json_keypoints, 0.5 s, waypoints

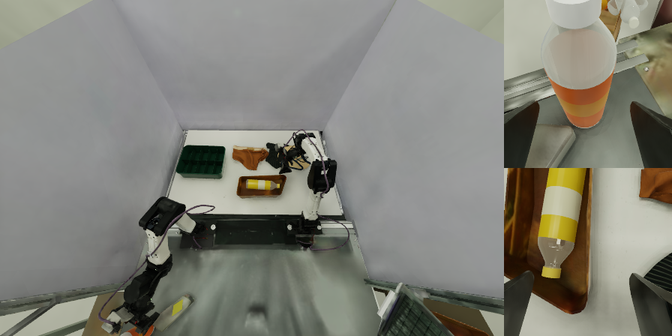R 333 -172 152, -16 79 -59, 98 6 -19, 90. L -387 450 132, -91 34 -24, 35 94 -1, 87. Camera -164 -13 964, 52 1 -86, 0 -100 -1
{"right": {"points": [352.9, -267.3, 222.8, 279.3, -175.9, 162.5, 387.2, -169.0, 141.7]}, "left": {"points": [-277.9, 409.3, 160.7, -368.4, 500.1, 131.6, -405.8, 399.5, 132.3]}}

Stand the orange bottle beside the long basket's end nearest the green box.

{"right": {"points": [352.9, -267.3, 222.8, 278.7, -175.9, 162.6, 387.7, -168.9, 141.6]}, "left": {"points": [-322.3, 422.9, 150.2, -411.5, 512.7, 114.5, -448.5, 411.7, 114.9]}}
